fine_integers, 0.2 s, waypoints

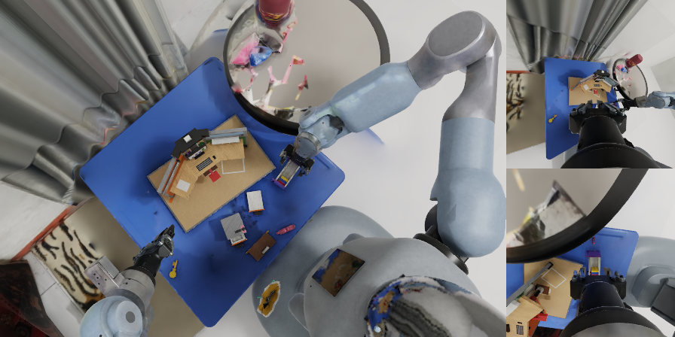R 310 -169 67, -3 25 -97, -99 -13 0, 57. L 410 181 362, 27 -50 -82, -26 -86 44, 16. Camera 267 52 1304, 10 -11 -99, -73 -69 0
30996,-16904,6652,-22194,19547,2819,5701,40959,18072,36229,25891,-2532,4557,1573

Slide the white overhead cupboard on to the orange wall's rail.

31022,-16626,5360,-22184,19600,2832,5810,40953,18065,36237,25895,-2544,4570,1573
